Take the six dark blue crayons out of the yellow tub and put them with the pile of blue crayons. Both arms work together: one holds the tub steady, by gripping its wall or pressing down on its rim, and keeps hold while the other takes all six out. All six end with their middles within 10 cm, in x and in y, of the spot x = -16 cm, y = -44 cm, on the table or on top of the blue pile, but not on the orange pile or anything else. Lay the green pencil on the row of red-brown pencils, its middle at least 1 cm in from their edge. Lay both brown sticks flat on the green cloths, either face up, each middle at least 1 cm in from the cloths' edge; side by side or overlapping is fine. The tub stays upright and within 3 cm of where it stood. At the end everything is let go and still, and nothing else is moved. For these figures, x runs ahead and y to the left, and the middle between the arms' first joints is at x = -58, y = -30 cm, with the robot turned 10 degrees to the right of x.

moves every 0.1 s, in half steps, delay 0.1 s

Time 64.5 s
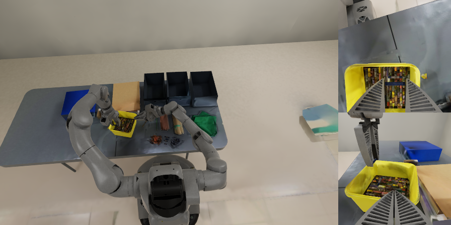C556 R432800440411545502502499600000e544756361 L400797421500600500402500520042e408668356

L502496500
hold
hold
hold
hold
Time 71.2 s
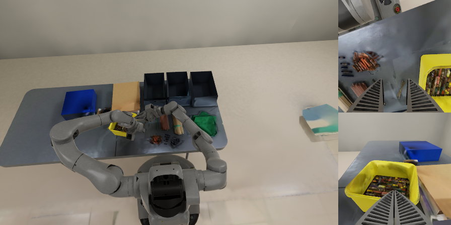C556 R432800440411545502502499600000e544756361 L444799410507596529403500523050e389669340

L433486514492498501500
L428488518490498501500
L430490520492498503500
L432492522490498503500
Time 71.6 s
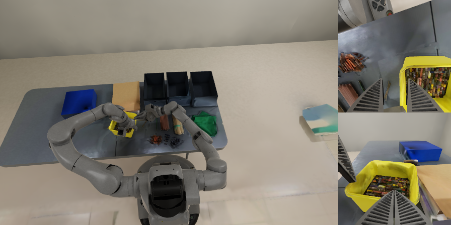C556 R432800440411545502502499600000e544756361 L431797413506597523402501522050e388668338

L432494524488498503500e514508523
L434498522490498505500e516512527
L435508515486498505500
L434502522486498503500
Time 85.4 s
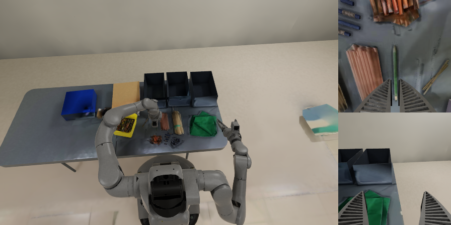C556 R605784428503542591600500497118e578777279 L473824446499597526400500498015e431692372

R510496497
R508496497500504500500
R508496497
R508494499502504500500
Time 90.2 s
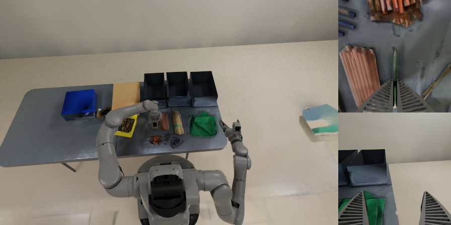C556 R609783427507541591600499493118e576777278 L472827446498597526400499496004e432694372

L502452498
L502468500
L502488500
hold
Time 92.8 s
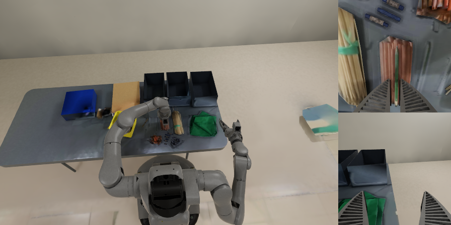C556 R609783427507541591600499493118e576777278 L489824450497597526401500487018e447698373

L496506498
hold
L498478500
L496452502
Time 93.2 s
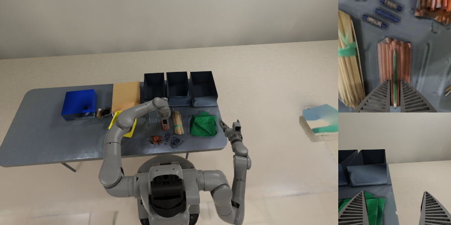C556 R609783427507541591600499493118e576777278 L489824449497597525401500488018e445697373

L468450503502510500500
L442464503500520500500
L449478506500516500500
L449490506502516500500
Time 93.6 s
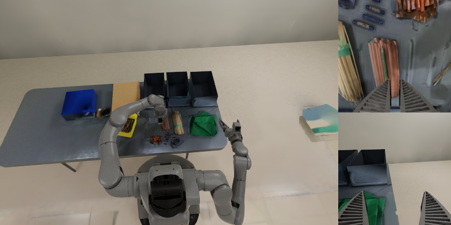C556 R609783427507541591600499493118e576777278 L483817449498597525400499495018e439692372

L438498501500524500500
L438496501500522500500
L438496501500520498495e447494489
L432498500500524498495e445496489
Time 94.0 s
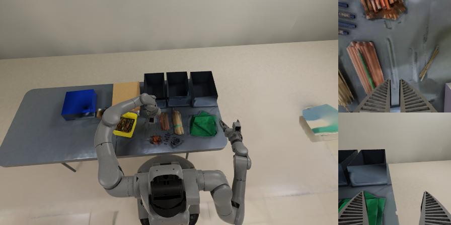C556 R609783427507541591600499493118e576777278 L471817449502597526401499512017e430689371

L436502497498520500500
L444504495498518500500
L450502502500516500500
L452502502500514500500
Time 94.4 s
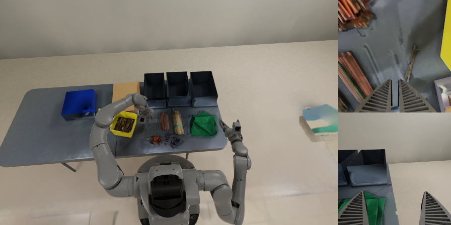C556 R609783427507541591600499493118e576777278 L460818449507597525403500526013e423688369

L462502501500512500500
L472508502
L484512501
L490514501
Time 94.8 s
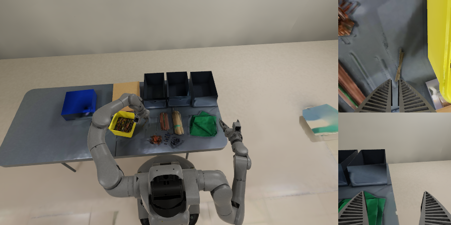C556 R609783427507541591600499493118e576777278 L452819449508597524406499534013e419688368

L492512501
L492510501e486510497
L492510501e486510497
L488514495500500500500
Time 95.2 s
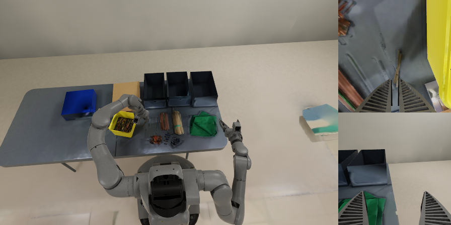C556 R609783427507541591600499493118e576777278 L451821449508597524406500534013e418690368

L490512497
L496508500
L500504502
L500502502
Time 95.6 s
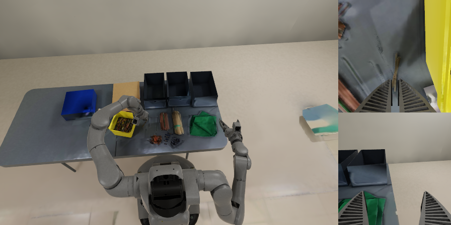C556 R609783427507541591600499493118e576777278 L450823448508597524406499534013e417691368

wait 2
L500504502
L498510500500502498500
L498512500
L496506502
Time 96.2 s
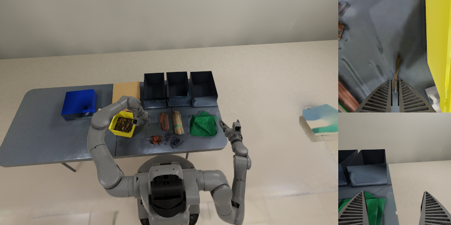C556 R609783427507541591600499493118e576777278 L450824448509597524406500535013e417692368

L498506502
L498510500
L500512500
L500506500
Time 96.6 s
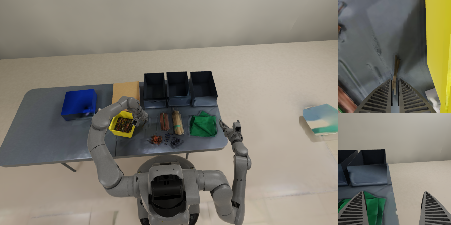C556 R609783427507541591600499493118e576777278 L449826448509597524406500535013e417693368

L500506502
L500508502
L500508500
L502506500
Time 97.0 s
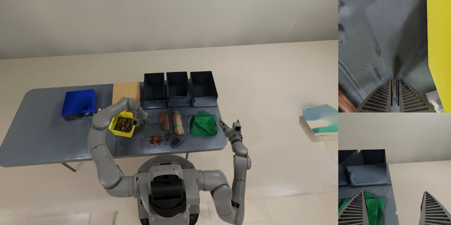C556 R609783427507541591600499493118e576777278 L449828448509597524406500535013e417694368

L500504502
hold
L500502502
hold
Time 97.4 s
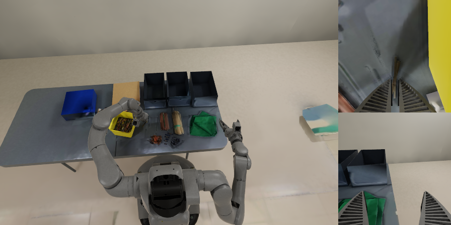C556 R609783427507541591600499493118e576777278 L449828448509597524406500535013e418694369

L500504500
hold
L500504500
hold
hold
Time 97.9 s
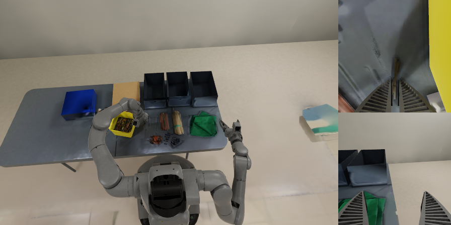C556 R609783427507541591600499493118e576777278 L449829448509597524406500535013e418695369

L500502500
L500504500
L500504500
hold
L500504500
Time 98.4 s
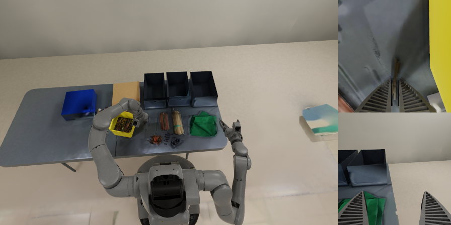C556 R609783427507541591600499493118e576777278 L449829448509597524406500535013e418695369

L500500500
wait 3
L500502500500500500487
L500502500500500500487
L500496500
L500492500
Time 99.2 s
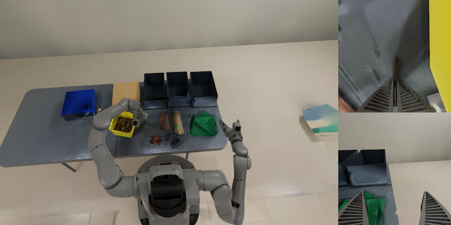C556 R609783427507541591600499493118e576777278 L449829448509597524406500535003e418695369

L500480500
L500470500
L502458498
L502450498
L500466500
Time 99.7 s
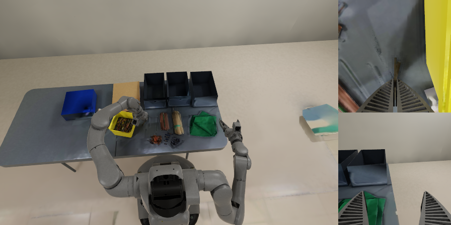C556 R609783427507541591600499493118e576777278 L449824448509597524406500535003e417692368

L500486500
L502496498
L502496498
L502496498
hold
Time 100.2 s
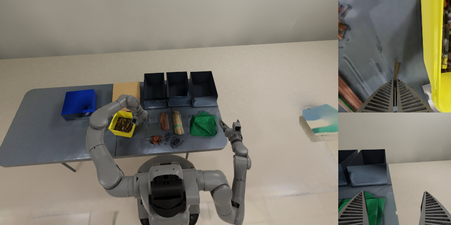C556 R609783427507541591600499493118e576777278 L449821448509597524406500535003e416690367

hold
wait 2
L529490494502494500497
L555478491506486499497
L541484495506492499497
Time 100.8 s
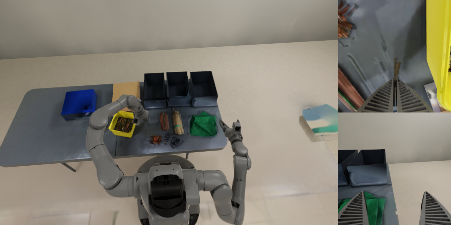C556 R609783427507541591600499493118e576777278 L453819447508596525405500531003e416689367

L538486497506492499497
L555480495506486499497
L563478491506488497497
L563480491506490499497
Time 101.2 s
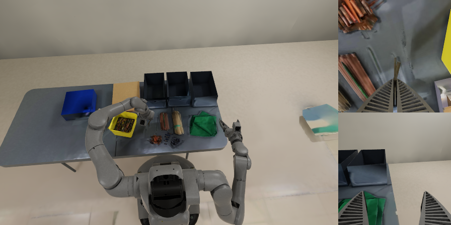C556 R609783427507541591600499493118e576777278 L461816446507595529403500524003e415688367

L569480490506492499497
L567482492506494499497e510510505
L567488490506498499497e513514507
L568500480
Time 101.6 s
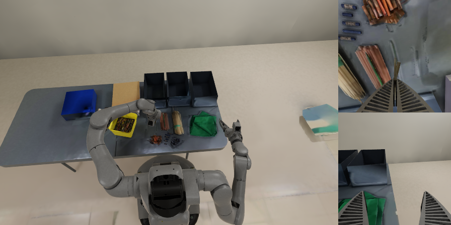C556 R609783427507541591600499493118e576777278 L476810445506594535402499518003e417688368

L568498482502502498497
L569498486502508498497
L574500482502512498497
L570500484502510498497
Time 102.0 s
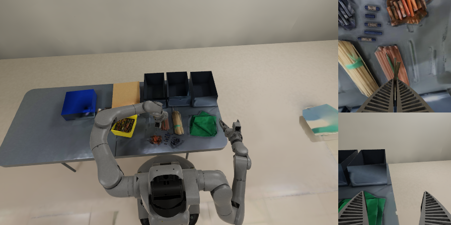C556 R609783427507541591600499493118e576777278 L489809442508593536402500521003e422689369

L567504486502514500497
L571506486502518500497
L567504486500518500497
L567504486500518500497
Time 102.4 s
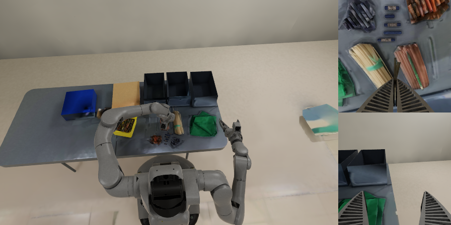C556 R609783427507541591600499493118e576777278 L503809439512593536405500531003e430690371

L571504486502518500497e538518507
L567506486500518500497e536520505
L564514481500518500497
L570508482500518500497
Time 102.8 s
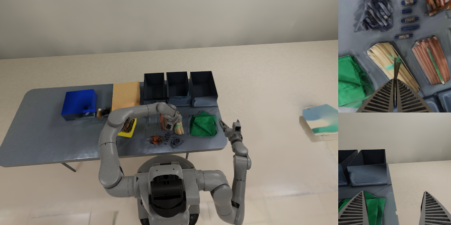C556 R609783427507541591600499493118e576777278 L516810436516592535410500543003e438692372

L568506482500518500497
L567504486502518500497
L572506484500518500497
L568506484500518500497
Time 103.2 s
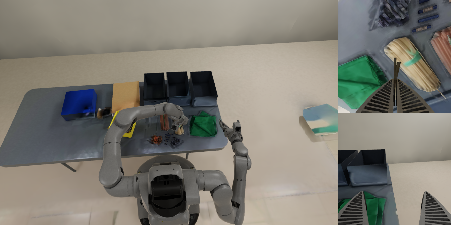C556 R609783427507541591600499493118e576777278 L530810433521592533415500553003e447693372

L567510486502516500497
L569516488500516500497
L557518487500514500497
L541524493500508500497
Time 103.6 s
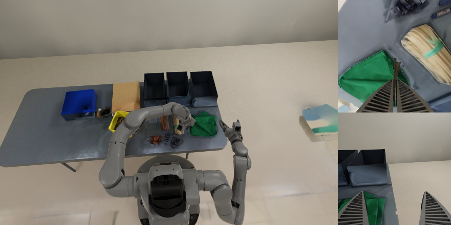C556 R609783427507541591600499493118e576777278 L542811431524592530421500562003e458694370

L530532499500504500497
L524532500
L520526500500504502497
L510516499
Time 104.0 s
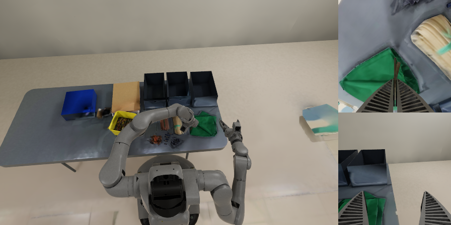C556 R609783427507541591600499493118e576777278 L549816431525592530424500565003e466697368

L508514499e502522500
L506518502e500524500
L500526496
L504518498
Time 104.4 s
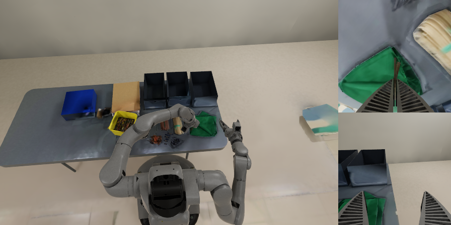C556 R609783427507541591600499493118e576777278 L551819432525592530424500565003e469701367

L504514500
L504514500
L506514501
L504512500
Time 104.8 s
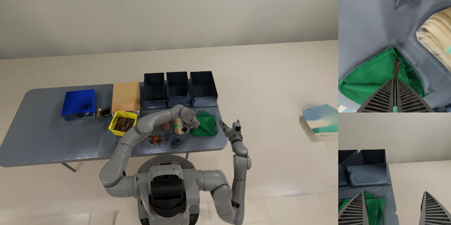C556 R609783427507541591600499493118e576777278 L552821432525592529424500565003e471702366

L500508498e496508502
L498504500e492506503
L496506500
L496506500
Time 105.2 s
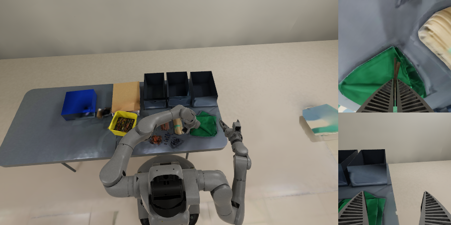C556 R609783427507541591600499493118e576777278 L552821432525592529424500566003e472703366

L498504500
hold
hold
hold
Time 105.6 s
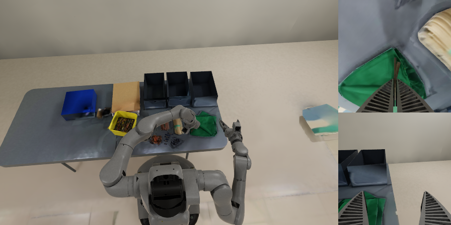C556 R609783427507541591600499493118e576777278 L552822432525592529425500566003e471704366

hold
hold
L500500502500500498514
L500500500500500498512
L500500500500500500509
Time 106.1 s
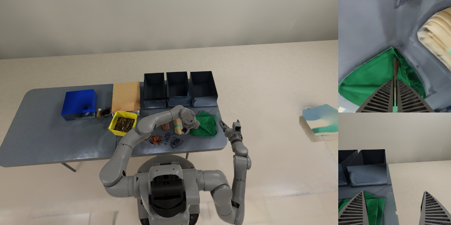C556 R609783427507541591600499493118e576777278 L552822432526592529425500566009e471704366

hold
hold
hold
L495472494
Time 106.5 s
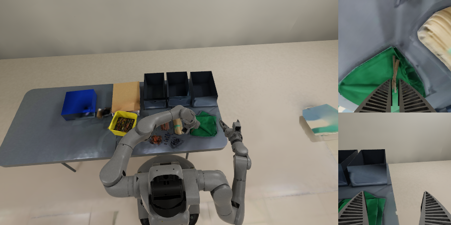C556 R609783427507541591600499493118e576777278 L552822432526592530424500565013e470703367

L489444487
L475422482
L462414477
L448416470
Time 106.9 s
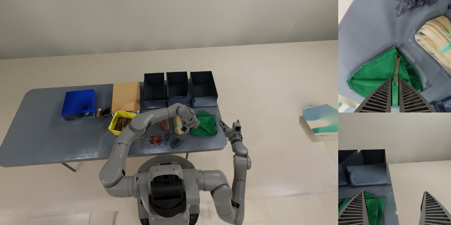C556 R609783427507541591600499493118e576777278 L551813428526592529425500566013e463699369

L439420465
L444432469502498500540e413480507
L454444476502498500540e432486502
L475474484500498500540
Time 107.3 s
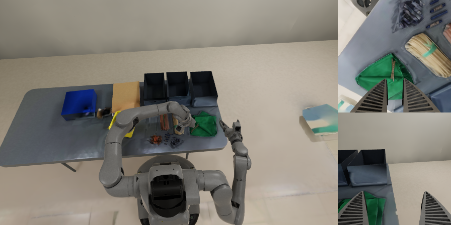C556 R609783427507541591600499493118e576777278 L539796420525592530425499566041e445692372

L492490499500498498540
L500496502500500498540
L500496500500500500540
L502496502500500500526
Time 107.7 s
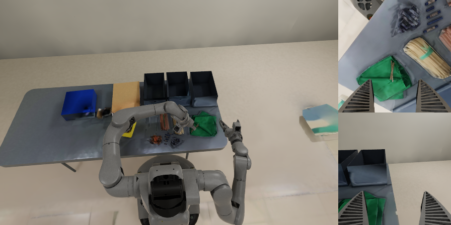C556 R609783427507541591600499493118e576777278 L537794419525592530425500566101e441692372

L502498502500500500511
hold
hold
hold
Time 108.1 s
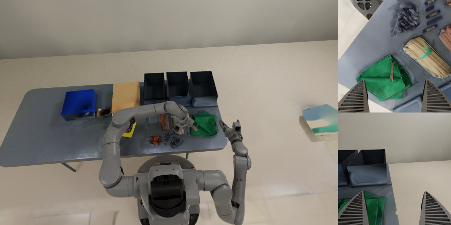C556 R609783427507541591600499493118e576777278 L537794419525592530424500566118e441692372

hold
hold
hold
hold
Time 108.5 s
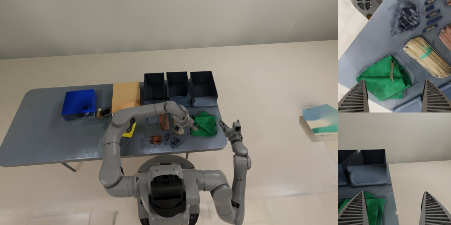C556 R609783427507541591600499493118e576777278 L537794419525592530425500566118e441692372

hold
hold
hold
hold
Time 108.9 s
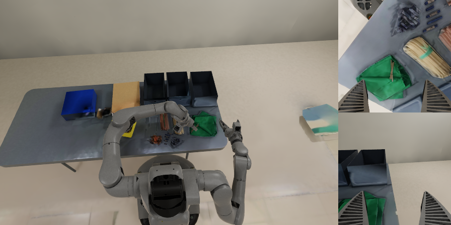C556 R609783427507541591600499493118e576777278 L537794419525592530425500566118e441692372

hold
hold
hold
hold
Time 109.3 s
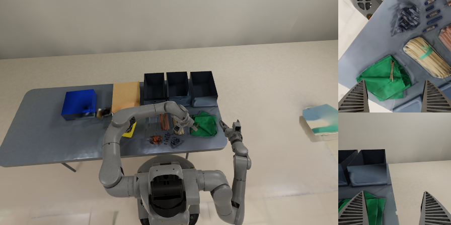C556 R609783427507541591600499493118e576777278 L537794419525592530425500566118e441692372

done
